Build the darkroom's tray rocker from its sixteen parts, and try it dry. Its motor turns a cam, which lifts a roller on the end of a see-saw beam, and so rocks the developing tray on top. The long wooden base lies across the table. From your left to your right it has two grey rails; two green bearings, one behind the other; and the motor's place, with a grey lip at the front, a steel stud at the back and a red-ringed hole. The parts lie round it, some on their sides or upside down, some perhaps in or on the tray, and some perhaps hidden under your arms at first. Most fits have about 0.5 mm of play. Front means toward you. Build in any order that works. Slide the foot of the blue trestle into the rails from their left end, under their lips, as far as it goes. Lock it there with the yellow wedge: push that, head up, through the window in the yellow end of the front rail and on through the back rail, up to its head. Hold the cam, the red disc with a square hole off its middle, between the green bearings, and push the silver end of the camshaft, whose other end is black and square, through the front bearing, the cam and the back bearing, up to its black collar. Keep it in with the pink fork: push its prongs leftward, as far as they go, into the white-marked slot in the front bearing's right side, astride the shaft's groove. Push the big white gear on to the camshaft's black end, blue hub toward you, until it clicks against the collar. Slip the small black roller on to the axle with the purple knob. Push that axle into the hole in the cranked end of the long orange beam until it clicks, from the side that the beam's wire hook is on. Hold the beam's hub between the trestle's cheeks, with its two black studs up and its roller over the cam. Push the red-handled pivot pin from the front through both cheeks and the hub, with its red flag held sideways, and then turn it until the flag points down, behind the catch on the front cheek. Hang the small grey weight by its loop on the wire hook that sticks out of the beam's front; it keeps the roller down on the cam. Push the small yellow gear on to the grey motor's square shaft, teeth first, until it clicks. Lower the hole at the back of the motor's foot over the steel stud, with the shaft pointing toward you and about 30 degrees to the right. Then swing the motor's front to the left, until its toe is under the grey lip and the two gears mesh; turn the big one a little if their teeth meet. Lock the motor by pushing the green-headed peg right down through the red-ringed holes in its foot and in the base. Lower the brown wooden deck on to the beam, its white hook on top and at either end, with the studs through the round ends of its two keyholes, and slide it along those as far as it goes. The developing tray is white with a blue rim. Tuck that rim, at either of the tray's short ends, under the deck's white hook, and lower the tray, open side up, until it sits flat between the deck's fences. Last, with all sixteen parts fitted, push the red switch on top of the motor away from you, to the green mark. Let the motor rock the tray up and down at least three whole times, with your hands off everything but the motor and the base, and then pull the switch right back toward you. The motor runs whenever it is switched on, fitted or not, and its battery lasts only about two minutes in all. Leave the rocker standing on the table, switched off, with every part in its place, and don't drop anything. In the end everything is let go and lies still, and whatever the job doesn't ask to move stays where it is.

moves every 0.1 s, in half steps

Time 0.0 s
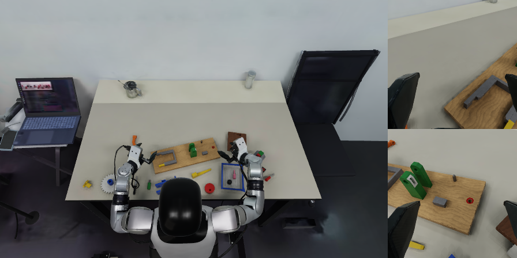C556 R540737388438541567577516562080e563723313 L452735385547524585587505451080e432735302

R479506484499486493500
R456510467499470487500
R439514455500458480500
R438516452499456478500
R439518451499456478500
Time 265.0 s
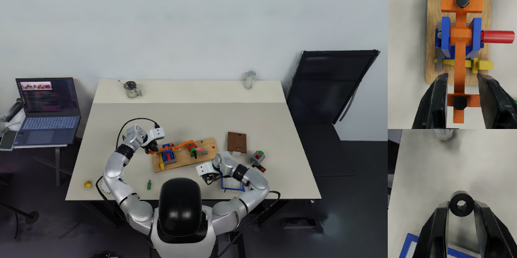C556 R520757355475597493471499596021e562704327 L462734382541591512526501403026e433691333

R423500505501514498490
R423500509503514499490
R423500509503512499490
R427498511503514499490
R427500511503514499490
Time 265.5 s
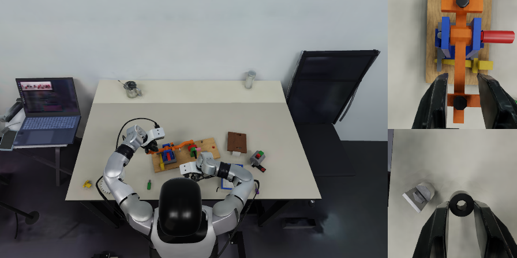C556 R502758356475597495480500598021e550708335 L462734382541591512526501403026e433691333

R432500511503514499490
R446508513505512498490
R457514512505508498490
R466514511504506500490
R480508511
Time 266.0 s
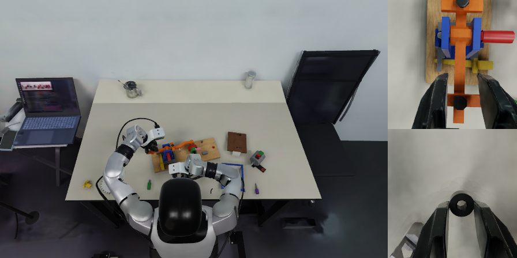C556 R492761357476597498487499599021e539712338 L462734382541591512526501403026e433691333

R489510506
R494514504
R494514504
R492512503
R492506503
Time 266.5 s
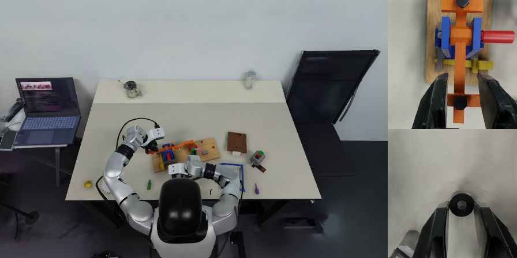C556 R492764357476597498489499599021e538714338 L462734382541591512526501403026e433691333

R493508501
R492508503
R493512501
R493506501
R493500501
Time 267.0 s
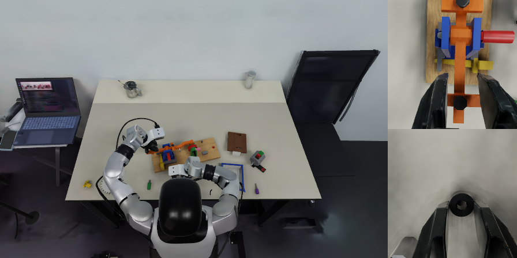C556 R491767357476597498489499599021e538715337 L462734382541591512526501403026e433691333

R492496503
R493496501
R493496501
R493496501
R495496502
R495496502
R497496501
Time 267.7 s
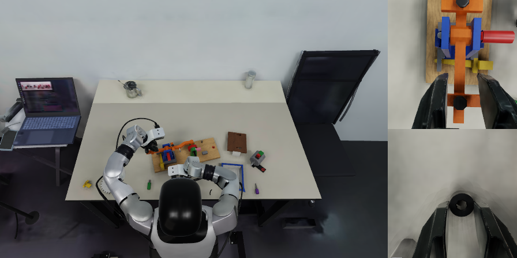C556 R491767357475597499488498599021e538715337 L462734382541591512526501403026e433691333

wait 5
R500502500
R500504500
R500504500500500500518
R500504500500500500518
R500504500500500500515
hold
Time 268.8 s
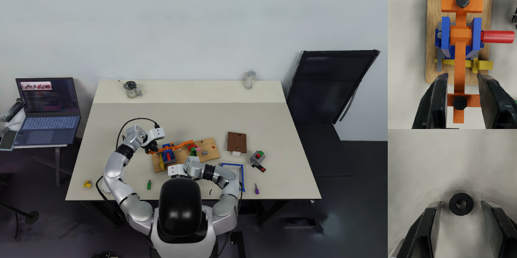C556 R491767358475597499488497599038e538715337 L462734382541591512526501403026e433691333

hold
hold
hold
R503486499
R506470501
R509442500
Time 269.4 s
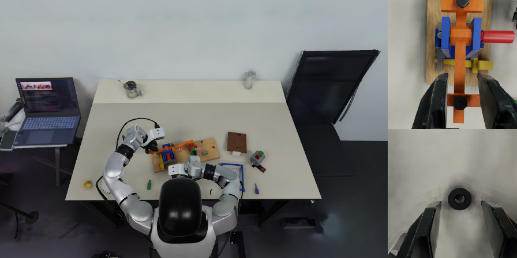C556 R492764358476597500488497599038e539714337 L462734382541591512526501403026e433691333

R509424500
R530446502502514505500
R555476509506530511500
R570492510509540515500
R566490510514538517500
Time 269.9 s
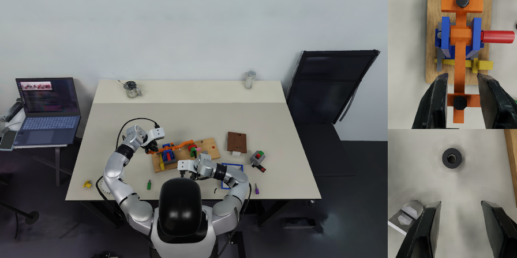C556 R503758359472596508506494600038e549713334 L462734382541591512526501403026e433691333

R568488511515540516500 L515490481501498498500
R568488509517540516500 L530480463502496496500
R570486505517540516500 L544476447501494494519
R571486503517540516500 L550482443499496493519
R569484503518540515500 L551498440499496493511
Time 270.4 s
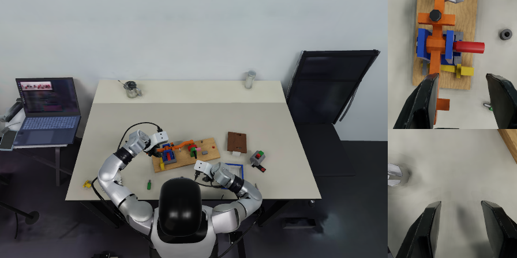C556 R517759359468592523534488593038e560719321 L467731376541590514530502404043e429689330

R572486500518540515500 L549510439499494493500
R576486497519540515500 L544526441499494493500
R577484495520540514500 L542534446501496494500
R576484493520540514500 L537542453501496494500
R577482491520540514500 L538544456501496494500
